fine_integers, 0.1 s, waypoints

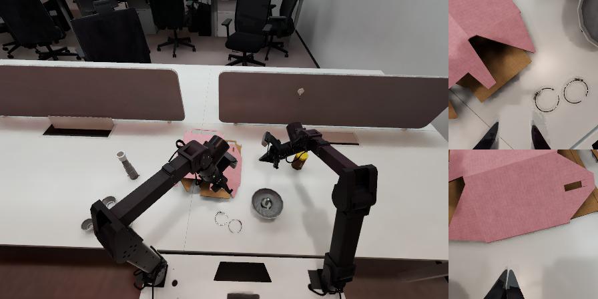R 428 -90 123, 8 74 -66, 95 -27 -19, 0. L 265 102 183, 20 -20 -96, -70 -71 0, 25. Camera -100 75 817, 64 0 -77, 2 -100 2
42770,-9005,12268,-19797,-13740,-7065,0,26472,10163,18264,27771,-11430,3970,2478

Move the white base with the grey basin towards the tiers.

44148,-11116,12518,-16159,-15192,-9797,0,25932,789,16741,26136,-15416,2594,2438
